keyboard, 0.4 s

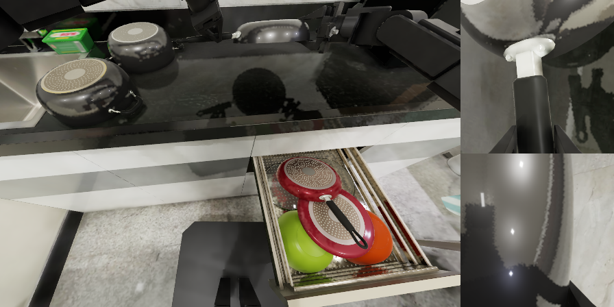R 205 191 533, -79 22 57, -2 -94 33, 43. L -38 186 493, 32 85 42, 24 35 -90, 26. Base. Camera 323, 0 87 50, 100 0 0

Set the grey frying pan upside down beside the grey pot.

R> r1 x33 L> r1 x26 B 15 6 2.2
